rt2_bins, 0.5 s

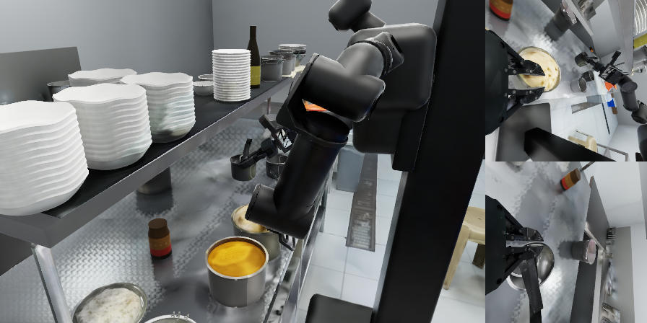R 448 -77 137, 76 28 -58, 34 -94 0, 10. L 200 284 165, 25 -78 -58, -96 -11 -27, 29. Camera -6 1089 701, 33 -85 -40, -93 -36 0

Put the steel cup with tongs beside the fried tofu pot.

0 95 174 141 127 128 172 255 153 152 132 124 149 170 153
